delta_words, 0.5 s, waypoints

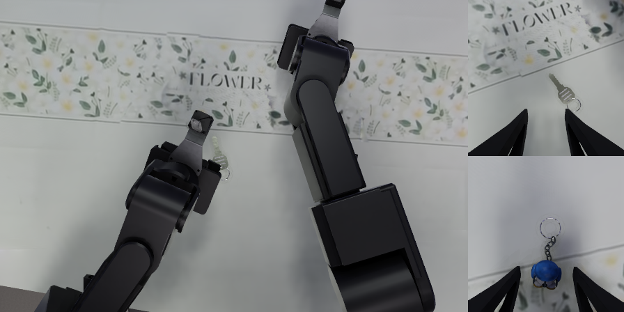R 151 763 246, 13 90 41, 95 0 -30, 58. L -45 713 52, 19 90 39, 92 -2 -40, 41. Camera 778, 2 100 8, 100 -2 0

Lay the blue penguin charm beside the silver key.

R right 2 down 1 near 1 tipaway 0 close 14 L left 44 up 7 away 4 tipaway 1 tipleft 1 open 2
